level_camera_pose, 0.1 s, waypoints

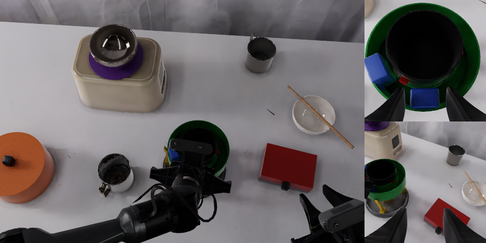R 230 646 167, -27 52 81, 93 -7 36, 36. L 26 801 271, 13 81 58, 98 -2 -20, 40. Camera 981, 0 90 44, 100 0 0
R558661292473552581593493536036 L506700318513581558598498480040

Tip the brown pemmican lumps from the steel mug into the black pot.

R558661292472552581593494536037 L498695316531582549595479475053
